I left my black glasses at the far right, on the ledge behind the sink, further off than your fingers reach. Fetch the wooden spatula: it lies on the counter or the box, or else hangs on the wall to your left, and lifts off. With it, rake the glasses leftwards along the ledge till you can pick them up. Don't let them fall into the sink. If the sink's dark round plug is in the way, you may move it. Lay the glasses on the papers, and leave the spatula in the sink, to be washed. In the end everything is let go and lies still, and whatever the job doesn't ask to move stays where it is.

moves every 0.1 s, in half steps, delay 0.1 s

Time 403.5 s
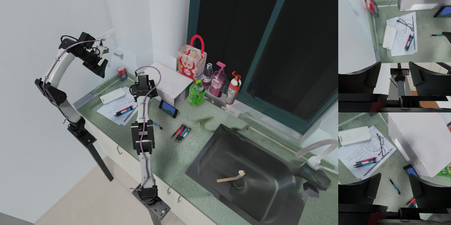C553 R457736466488562578596487525087 L388705481531587539575502434087

R509446478507506504500
R508444479507506504500
R507442481507504504500
R507442481508504505500
R507440481508504505500
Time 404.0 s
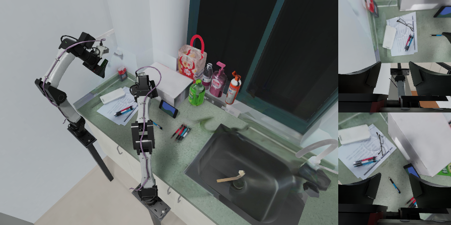C553 R457736465488563577596488525087 L388705481531587539575502434087

R507440481508504505500
R509440482508506505500
R509440482508506505500
R509440482510506504500
R509440482510504504500
R509440482510504504500
R500500500500500500500
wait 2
R500496500
R501494498
R501492498
R501494498
R501494498
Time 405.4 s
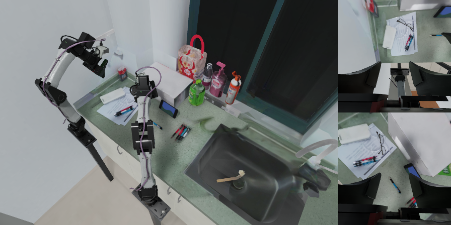C553 R457737465488563576596488525087 L388705481531587539575502434087

R501494498
R501494498
R501494498
R501494498
R501494498
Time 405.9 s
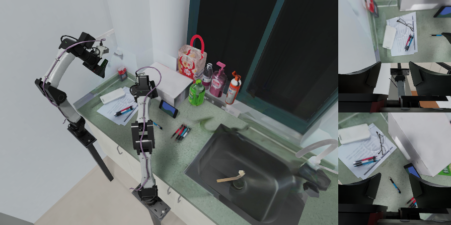C553 R457737465488563576596488525087 L388705481531587539575502434087

R500494500
R500494500
R501494498
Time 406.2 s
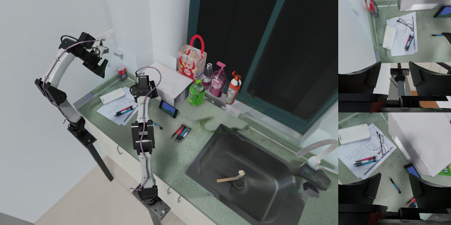C553 R457737465488563576596488525087 L388705481531587539575502434087

done
